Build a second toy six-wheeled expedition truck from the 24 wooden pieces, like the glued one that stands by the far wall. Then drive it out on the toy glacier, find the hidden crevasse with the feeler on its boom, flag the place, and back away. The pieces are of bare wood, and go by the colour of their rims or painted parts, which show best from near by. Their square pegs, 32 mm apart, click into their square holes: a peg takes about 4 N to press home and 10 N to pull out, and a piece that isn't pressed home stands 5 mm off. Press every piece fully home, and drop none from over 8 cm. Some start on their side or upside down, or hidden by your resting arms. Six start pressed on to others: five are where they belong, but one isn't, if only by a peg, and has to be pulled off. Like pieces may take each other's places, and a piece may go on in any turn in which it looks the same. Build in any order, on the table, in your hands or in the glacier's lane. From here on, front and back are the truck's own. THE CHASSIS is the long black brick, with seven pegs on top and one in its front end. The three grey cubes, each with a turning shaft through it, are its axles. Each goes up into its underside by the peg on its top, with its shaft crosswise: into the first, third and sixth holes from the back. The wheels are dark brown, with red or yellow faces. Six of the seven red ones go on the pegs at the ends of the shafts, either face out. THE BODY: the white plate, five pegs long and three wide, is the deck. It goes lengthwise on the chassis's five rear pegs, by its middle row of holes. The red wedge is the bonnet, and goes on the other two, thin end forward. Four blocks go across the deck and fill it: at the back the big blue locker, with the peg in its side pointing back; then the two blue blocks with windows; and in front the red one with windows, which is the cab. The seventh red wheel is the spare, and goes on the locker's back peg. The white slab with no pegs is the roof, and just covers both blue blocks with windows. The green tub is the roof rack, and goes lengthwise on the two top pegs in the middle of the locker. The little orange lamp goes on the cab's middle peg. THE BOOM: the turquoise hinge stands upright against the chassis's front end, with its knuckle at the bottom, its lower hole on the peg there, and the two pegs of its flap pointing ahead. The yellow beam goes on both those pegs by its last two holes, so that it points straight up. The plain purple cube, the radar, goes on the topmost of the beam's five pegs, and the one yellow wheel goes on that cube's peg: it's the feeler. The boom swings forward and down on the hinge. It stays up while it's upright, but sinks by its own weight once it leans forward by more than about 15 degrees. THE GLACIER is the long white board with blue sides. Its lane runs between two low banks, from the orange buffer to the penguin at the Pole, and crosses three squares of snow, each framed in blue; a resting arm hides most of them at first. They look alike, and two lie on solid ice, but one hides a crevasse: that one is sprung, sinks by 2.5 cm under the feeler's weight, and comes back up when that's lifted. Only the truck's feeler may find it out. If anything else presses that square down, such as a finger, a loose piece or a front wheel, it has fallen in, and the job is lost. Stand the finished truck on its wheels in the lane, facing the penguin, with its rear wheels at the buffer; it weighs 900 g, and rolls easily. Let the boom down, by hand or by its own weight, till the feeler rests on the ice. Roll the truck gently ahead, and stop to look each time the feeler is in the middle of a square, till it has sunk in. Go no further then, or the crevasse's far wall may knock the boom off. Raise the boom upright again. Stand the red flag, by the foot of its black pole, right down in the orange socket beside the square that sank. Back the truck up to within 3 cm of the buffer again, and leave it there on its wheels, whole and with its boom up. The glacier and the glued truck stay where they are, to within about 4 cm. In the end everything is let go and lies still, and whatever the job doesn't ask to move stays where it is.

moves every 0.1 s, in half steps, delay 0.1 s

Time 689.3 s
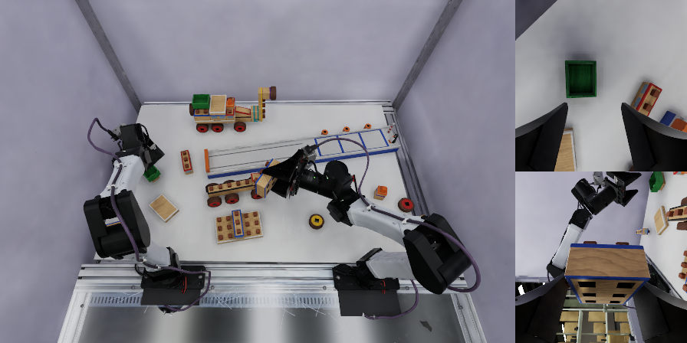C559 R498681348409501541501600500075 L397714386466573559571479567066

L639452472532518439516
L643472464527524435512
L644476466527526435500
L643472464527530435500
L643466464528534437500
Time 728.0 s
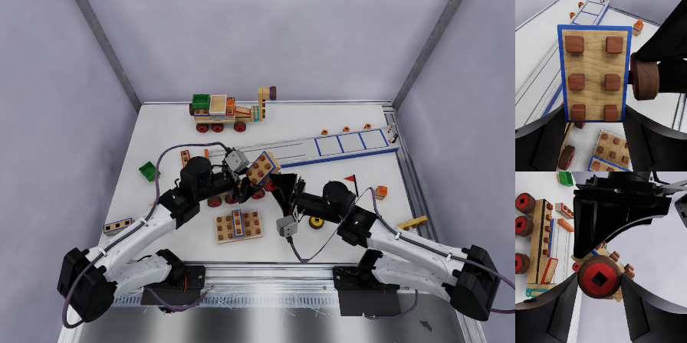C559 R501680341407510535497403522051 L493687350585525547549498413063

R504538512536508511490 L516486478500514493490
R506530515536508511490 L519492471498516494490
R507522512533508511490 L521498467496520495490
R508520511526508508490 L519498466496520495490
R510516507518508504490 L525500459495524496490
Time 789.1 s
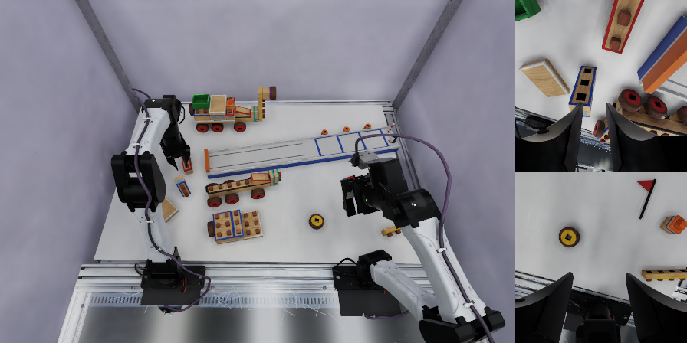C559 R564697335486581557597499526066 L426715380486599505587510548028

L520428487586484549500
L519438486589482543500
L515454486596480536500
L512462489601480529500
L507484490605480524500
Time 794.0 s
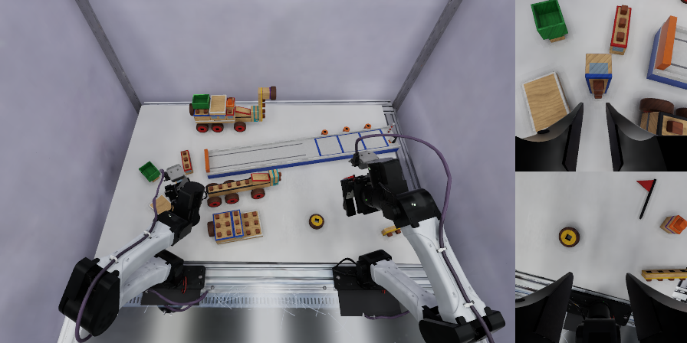C559 R564697335486581557597499526066 L428724358462546581590499543027

L510496493492500493500
L508492497495500494500
L508488501
L507484502
L505484504
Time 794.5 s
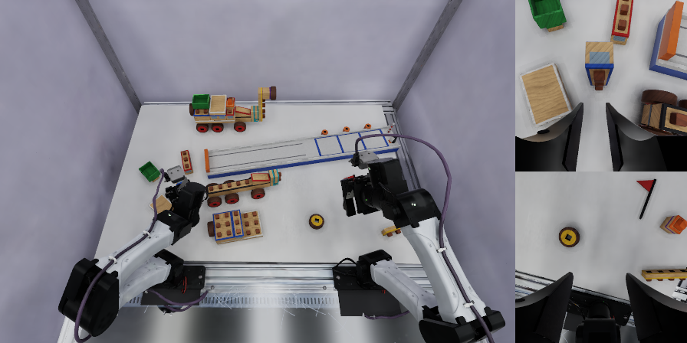C559 R564697335486581557597499526066 L429725356464550578591500542027

L505482506
L505484506
L502490503
hold
hold
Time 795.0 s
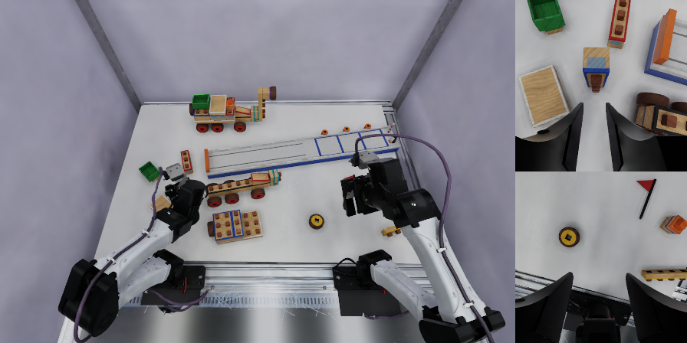C559 R564697335486581557597499526066 L429723357464550579590497543027

hold
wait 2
L496516515
L493528525
L493532528
L489536526
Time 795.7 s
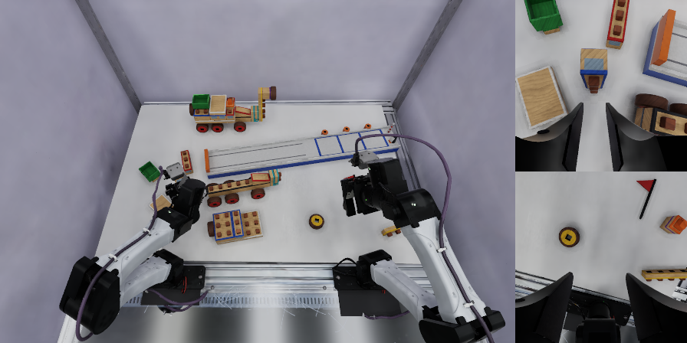C559 R564697335486581557597499526066 L430724359464551578590497543027

L487538520
L487534520
L487532517
L490530513
L492522509
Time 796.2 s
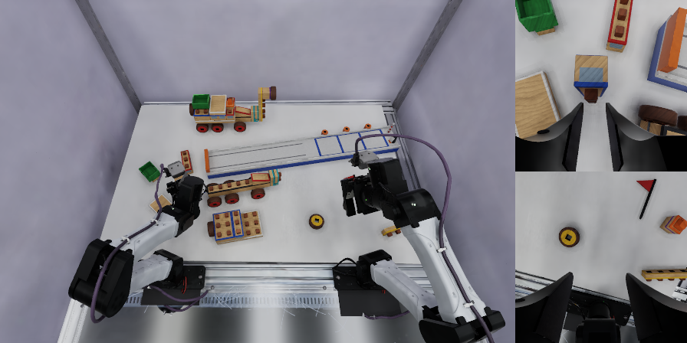C559 R564697335486581557597499526066 L428729363464551578590496544027

L491524504
L488526504
L486530505
L487528502
L489522498
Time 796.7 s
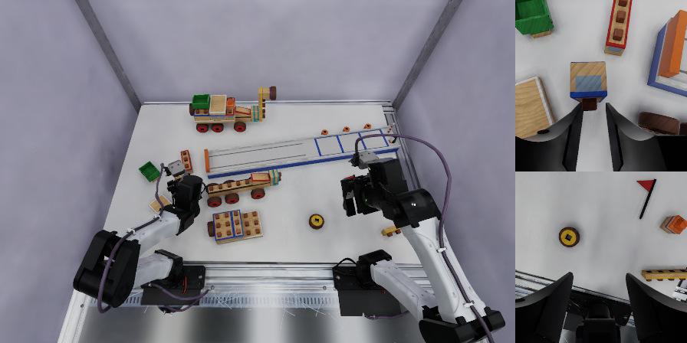C559 R564697335486581557597499526066 L428731365465551579590496543027

L491516494
L490516493
L488518491
L488518491498502504493
L491516492498502504493
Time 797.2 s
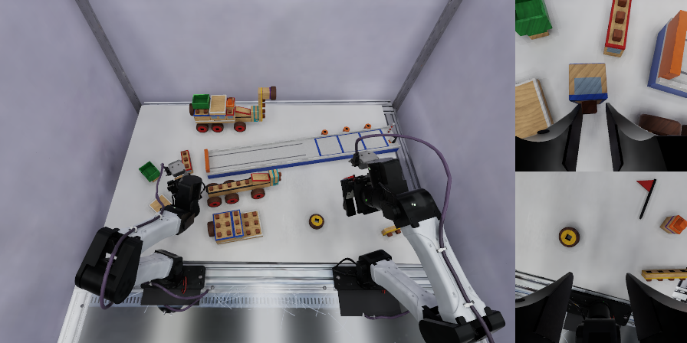C559 R564697335486581557597499526066 L427732366465550579590496543027

L496508495500502503494
hold
hold
hold
L499502498498500501480
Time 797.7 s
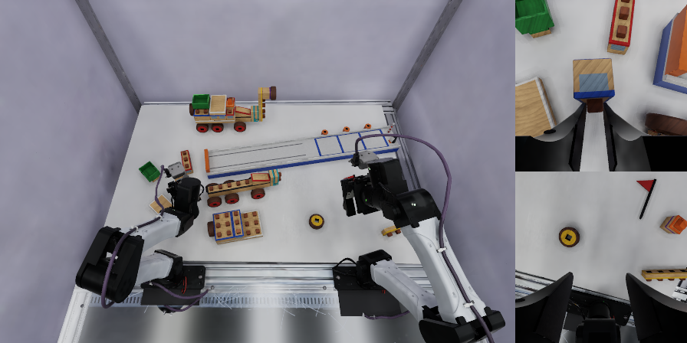C559 R564697335486581557597499526066 L427733365465550579591497542020

L499504498498500501480
L499504498498500501488
L500504497498500501488
L500504497497498500488
L500502497
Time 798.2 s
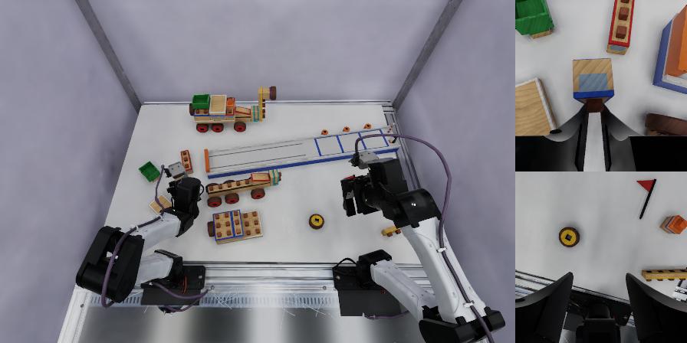C559 R564697335486581557597499526066 L427733365465550579591497542014

L499504496
L498502497
L498502497
L498502497
hold
hold
L499502498
L500502497
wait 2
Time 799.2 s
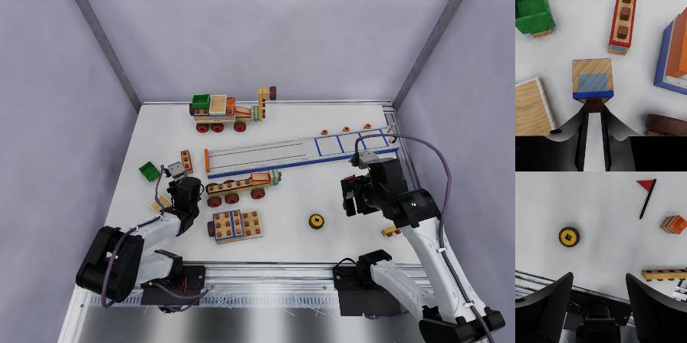C559 R564697335486581557597499526066 L426733365464550579590497543013

hold
hold
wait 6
L494492485489506508490
L490482473477510517490
L501458472465528533490
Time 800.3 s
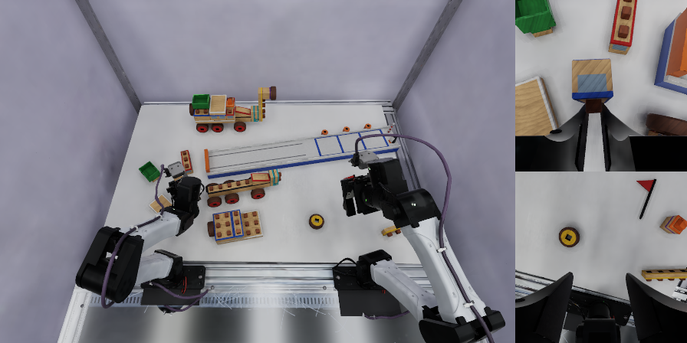C559 R564697335486581557597499526066 L426733364464552578590499543013

L519436481460548547490
L536422495460564554490
L547420500460576557490
L549432496461580559490
L548438494461582559490
